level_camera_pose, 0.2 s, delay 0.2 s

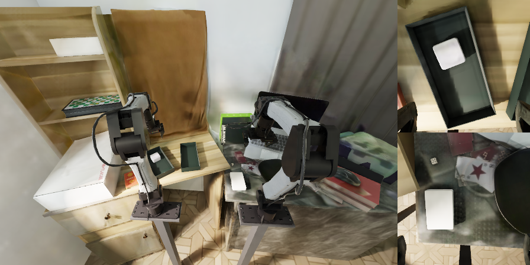R 263 469 557, 0 97 24, 100 1 -2, 98. L -256 471 633, -1 98 20, 95 -5 30, 82. Camera 652, -2 57 82, 100 3 0
R566617389500597524600501498098 L436618408499598520595495530082

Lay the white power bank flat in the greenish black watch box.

R560630386500599517600500496098 L431633411499600508586497552078
